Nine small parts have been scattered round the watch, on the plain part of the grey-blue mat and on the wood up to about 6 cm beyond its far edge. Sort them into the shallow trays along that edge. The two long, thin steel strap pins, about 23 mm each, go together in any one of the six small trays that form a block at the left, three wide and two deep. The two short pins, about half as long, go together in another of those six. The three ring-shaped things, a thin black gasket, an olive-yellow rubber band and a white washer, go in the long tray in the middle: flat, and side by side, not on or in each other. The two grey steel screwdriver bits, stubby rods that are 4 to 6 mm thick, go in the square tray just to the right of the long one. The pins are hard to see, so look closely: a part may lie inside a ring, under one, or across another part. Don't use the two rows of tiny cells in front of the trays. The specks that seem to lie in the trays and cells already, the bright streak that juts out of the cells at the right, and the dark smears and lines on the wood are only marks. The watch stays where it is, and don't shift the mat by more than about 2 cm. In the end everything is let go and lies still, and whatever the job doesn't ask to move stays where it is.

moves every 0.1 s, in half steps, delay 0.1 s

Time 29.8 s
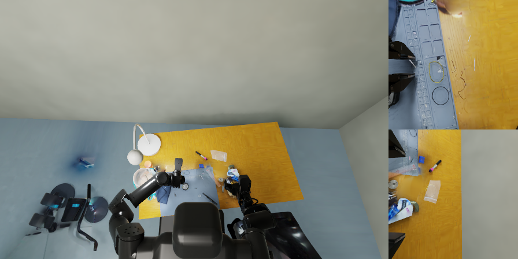C564 R563790319490561578599501512108e579778204 L477844323501599510599500485022e417767269

L487486514478528506500
L493490520498506504500
L500496507
L501496506
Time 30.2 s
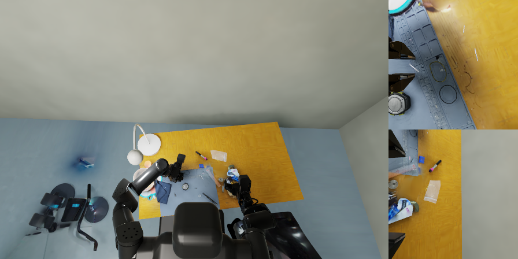C564 R563790319490561578599501512108e579778204 L476843325500600500596500472022e421762278

L500496507
L500496504
L500498504
L499498503
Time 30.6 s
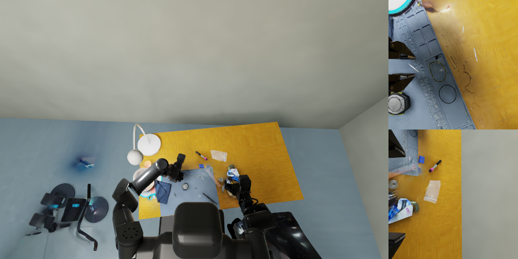C564 R563790319490561578599501512108e579778204 L476843325500600501596500472022e422761280

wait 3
L501500502500520500494
L501502502500540500494
L504502502501560502493
L504504500501574502500
L504500500499566503500
